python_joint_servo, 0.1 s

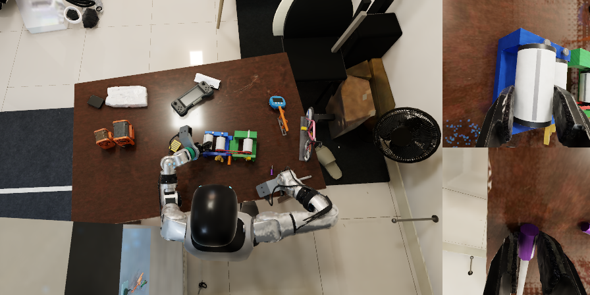R joints -34 -85 57 -26 -10 21 57, 175 -248 16, 0 -4 -100, 96 28 -1, 16. L joints -36 21 10 5 -86 71 34, 345 68 62, 56 -55 -62, -6 -77 63, 40. Camera 1 -12 1078, 31 2 -95, 1 -100 -1
right.servo_j([-0.593, -1.487, 0.999, -0.452, -0.171, 0.361, 0.990])
right.gripper.move(0.016)
left.servo_j([-0.635, 0.360, 0.179, 0.083, -1.498, 1.237, 0.599])
left.gripper.move(0.040)

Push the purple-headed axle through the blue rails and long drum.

right.servo_j([-0.593, -1.488, 0.999, -0.451, -0.171, 0.358, 0.988])
right.gripper.move(0.000)
left.servo_j([-0.622, 0.366, 0.150, 0.100, -1.429, 1.208, 0.526])
left.gripper.move(0.000)
